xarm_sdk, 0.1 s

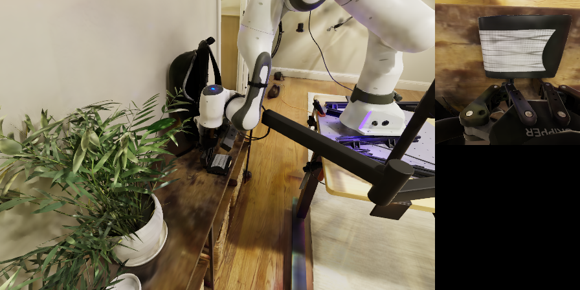R 563 193 12, 9 0 -100, 3 100 1, 40. Camera 340 848 656, 20 -76 -62, -97 -26 0
arm.set_servo_cartesian([562.6, 193.1, 12.3, 179.6, 5.3, 178.3])
arm.set_gripper_position(386)

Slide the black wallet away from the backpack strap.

arm.set_servo_cartesian([533.2, 191.2, 16.3, 179.9, 4.5, 178.7])
arm.set_gripper_position(392)
